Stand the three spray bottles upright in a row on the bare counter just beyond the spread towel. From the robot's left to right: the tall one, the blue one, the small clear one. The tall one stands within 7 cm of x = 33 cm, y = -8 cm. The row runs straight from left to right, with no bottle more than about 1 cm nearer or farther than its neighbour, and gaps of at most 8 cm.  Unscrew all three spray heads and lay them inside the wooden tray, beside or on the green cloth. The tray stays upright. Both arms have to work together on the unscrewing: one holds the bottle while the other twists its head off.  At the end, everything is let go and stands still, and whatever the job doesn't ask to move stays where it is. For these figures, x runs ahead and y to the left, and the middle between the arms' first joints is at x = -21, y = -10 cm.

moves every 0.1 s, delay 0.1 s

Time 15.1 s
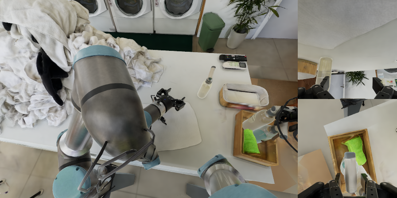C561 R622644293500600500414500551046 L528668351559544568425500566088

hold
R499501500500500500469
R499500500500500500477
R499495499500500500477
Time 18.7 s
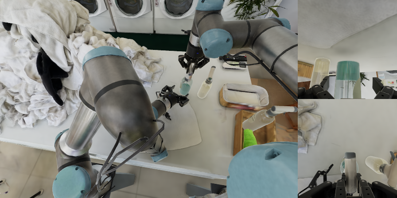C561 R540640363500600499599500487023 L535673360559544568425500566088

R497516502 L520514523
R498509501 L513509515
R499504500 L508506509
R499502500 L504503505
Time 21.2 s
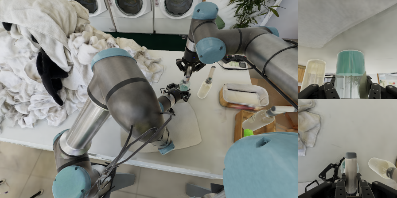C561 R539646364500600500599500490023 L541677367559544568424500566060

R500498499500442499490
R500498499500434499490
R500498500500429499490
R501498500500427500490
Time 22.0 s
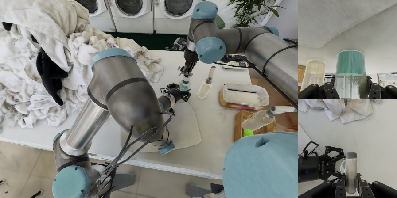C561 R539646364500600500564500577023 L541677367559544568424500566060

R500487501500431500490
R500483501500435500490
R500479501500444500490
R500476501501452500490
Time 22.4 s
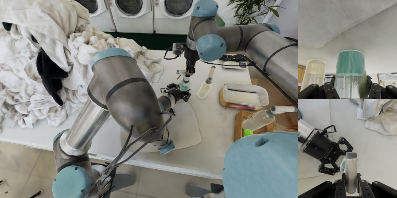C561 R539644364500600499503501600023 L541677367559544568424500566060

R500478501501465500490
R500481501501475500490
R500486500500484500490
R500490500500491500490
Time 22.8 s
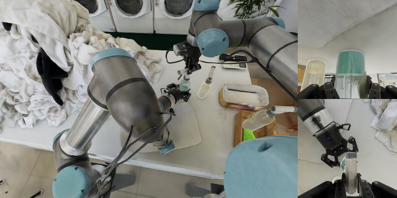C561 R539639364500600500470500595023 L541677367559544568424500566060

R500493500500495500490
R501494500
R501495500
R500496500
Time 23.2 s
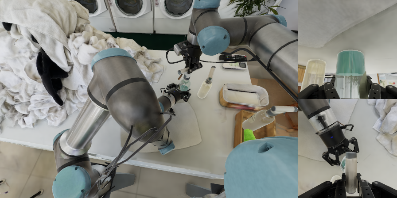C561 R539638364500600499465501594023 L541677367559544568424500566060

R500497500
R500498500
hold
hold
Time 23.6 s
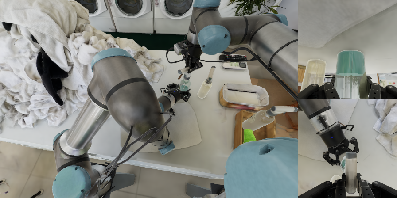C561 R539637364500600500464500593023 L541677367559544568424500566060

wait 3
R501496500
R502491499
R512488489500496500490 L499500500500500500518
R522485479500492500490 L499501500500500500518
R537490463500485500490 L499501500500500500518
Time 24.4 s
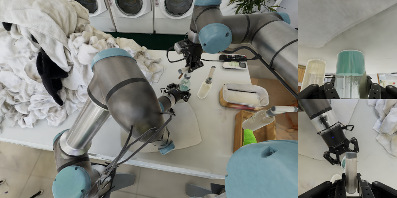C561 R540635364500600500463500593023 L541677367559544568424500566060

R550496449500480500490 L499501500500500500518
R560503439500476500490 L496498496500500500518
R567508432500474500490 L493495492
R570513428500473500490 L484488482
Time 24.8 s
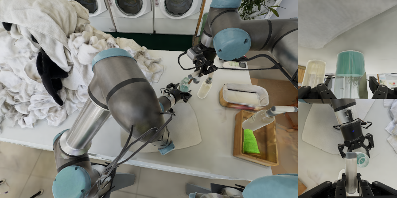C561 R551634353500600500450500587023 L541678367559544568424500566077

R572515426500472500490 L477480472
R572517425500472500490 L467473462
R572518425500471500490 L461468455
R572518425500471500490 L449467455
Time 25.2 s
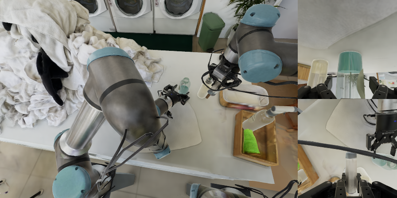C561 R568637336500600500431500573023 L536674361559544568424500566077

R572518425500471500490 L440468458
R572519425500471500490 L427477476
R572519425500471500490 L418486493
R572519425500471500490 L419495508500500500506
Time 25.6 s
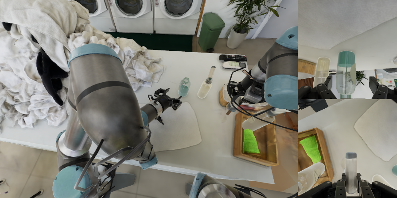C561 R586641318500600500416500554023 L522667351559544568424500566077

R572519425500471500490 L424501517500500500506
R571522426500471500490 L440503518500500500507
R570524426499472500490 L454504515500500500507
R567534430499473500490 L470503510
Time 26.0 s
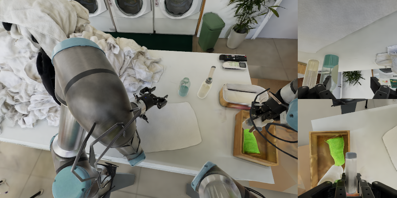C561 R604645300500600500405500532023 L504667354559544568424500565082

R564543433499474500490 L482501506
R548557449500481500490 L490500503
R532568465500487500490 L495500502
R517567479500492500490 L498500501
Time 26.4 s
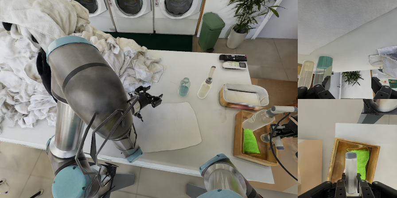C561 R619655284501600500401501512023 L498667356559544568424500565084

R508562489500496501490
R503549495
R500538497
R499525499
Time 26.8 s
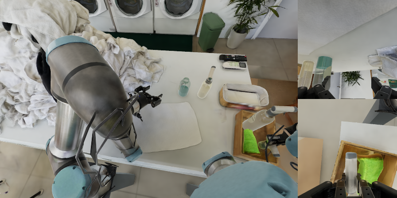C561 R622669281500600500400500507023 L498667356559544568424500565084

R499516499
R499509499
R499505500
R499503500
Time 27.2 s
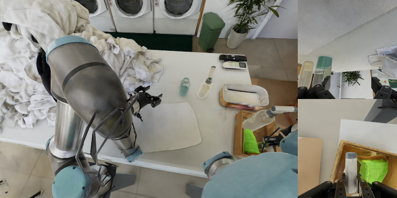C561 R622674280500600500400500507023 L498667356559544568424500565084

hold
hold
hold
hold
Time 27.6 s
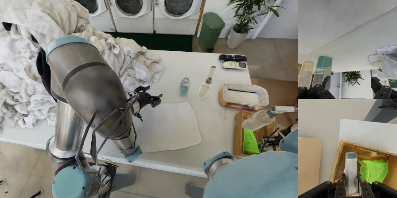C561 R622675280500600500400500507023 L498667356559544568424500565084

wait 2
R500499500500500500514
R500499500500500500511
R500499500500500500511
R501499500500500499511
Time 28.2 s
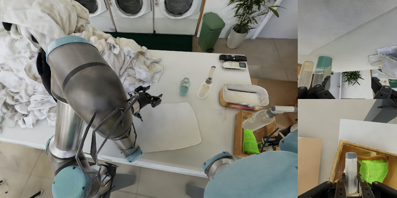C561 R622675280500600500400500507023 L498667356559544568424500565084

R501494500500500499507
R501489500
R501475500
R501463500
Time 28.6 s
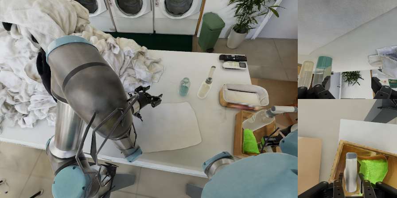C561 R622673280500600500400500507033 L498667356559544568424500565084

R500444500500510500500
R500428500500519500500
R500415502500534500500
R500406504500545500500
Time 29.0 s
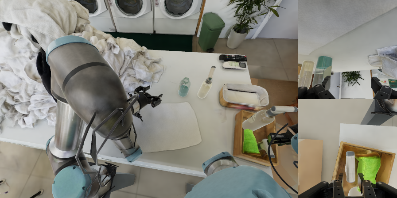C561 R622661281500600500401500514034 L498667356559544568424500565084

R500405512500556500500
R500407518500562500500
R501417528500567500505
R502426536500569500505
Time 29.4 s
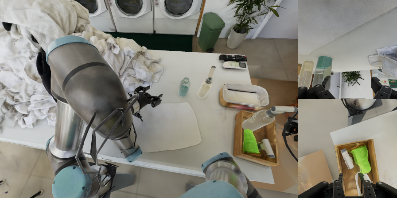C561 R623639283500600500416500554034 L498667356559544568424500565084

R503441545500570500508
R504453553500570500508
R504467554500564500507
R504478554500557500506
